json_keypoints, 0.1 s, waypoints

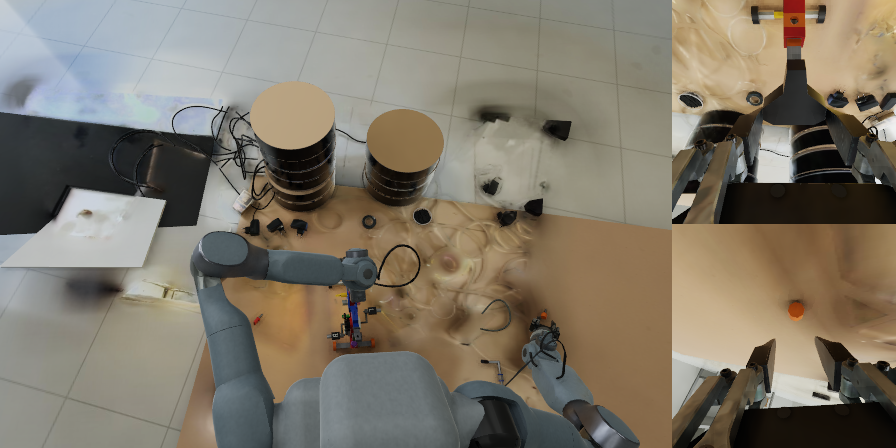R 263 -733 73, 47 -54 -70, 49 82 -29, 39. L 459 -10 300, 41 2 -91, -3 100 0, 55. Camera 66 52 1517, 40 -2 -92, -5 -100 0
{"right": {"points": [206.3, -668.2, 156.8, 248.6, -756.9, 81.8, 277.9, -708.3, 64.4]}, "left": {"points": [409.7, -12.2, 409.5, 457.9, 27.3, 300.2, 460.4, -48.1, 300.1]}}

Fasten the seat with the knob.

{"right": {"points": [198.7, -680.8, 139.9, 246.7, -758.7, 58.0, 275.6, -715.8, 50.8]}, "left": {"points": [411.5, -12.1, 410.2, 459.3, 7.5, 300.4, 460.4, -28.0, 300.3]}}
